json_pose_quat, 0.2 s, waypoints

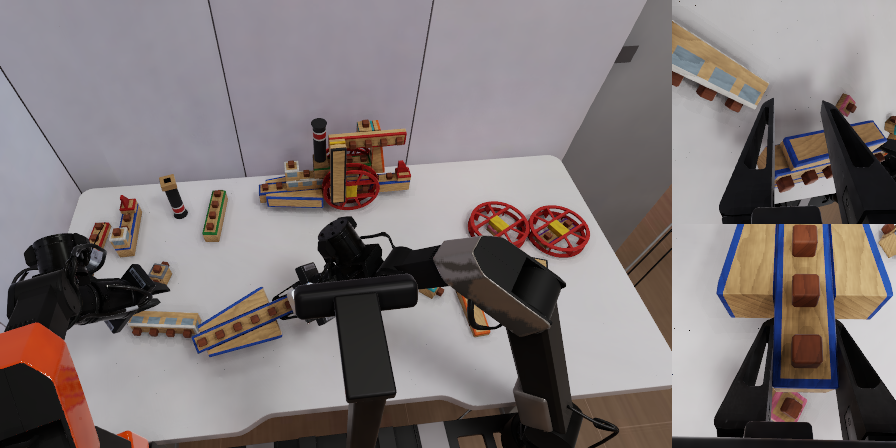R 236 97 84, 1 84 -54, 82 30 49, 31. L 262 304 123, 48 -42 -77, 39 -68 62, 28. Camera -175 45 830, 62 -7 -78, -11 -99 0
{"right": {"position": [0.236, 0.097, 0.084], "rotation": [0.214, -0.406, -0.779, -0.427], "gripper": 0.031}, "left": {"position": [0.262, 0.304, 0.123], "rotation": [0.289, 0.899, 0.276, 0.178], "gripper": 0.028}}

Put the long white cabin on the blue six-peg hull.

{"right": {"position": [0.228, 0.098, 0.047], "rotation": [0.388, -0.533, -0.685, -0.311], "gripper": 0.000}, "left": {"position": [0.225, 0.362, 0.088], "rotation": [0.151, 0.928, 0.067, 0.335], "gripper": 0.027}}
